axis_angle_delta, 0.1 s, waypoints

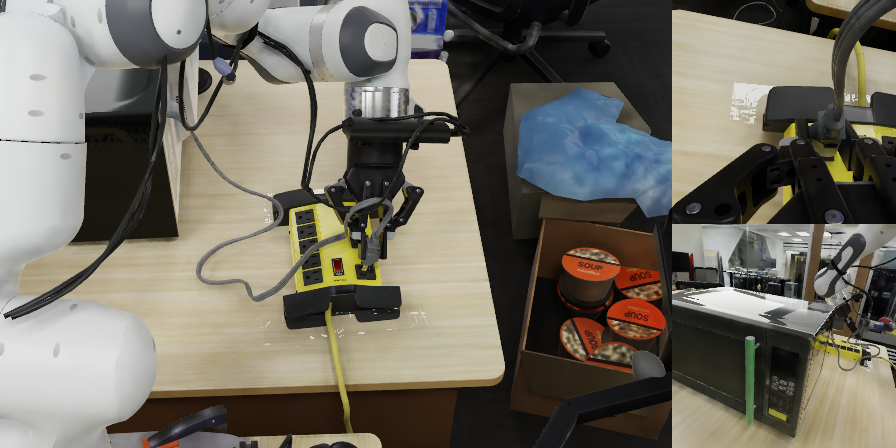R 347 -358 84, -68 6 -73, -9 98 16, 24. Camera -523 -258 1087, 68 -4 -74, -6 -100 0

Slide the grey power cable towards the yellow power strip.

position: 0.2 0.2 -0.8; rotation: -0.73 0.68 0.00 0.3; gripper: 0.0
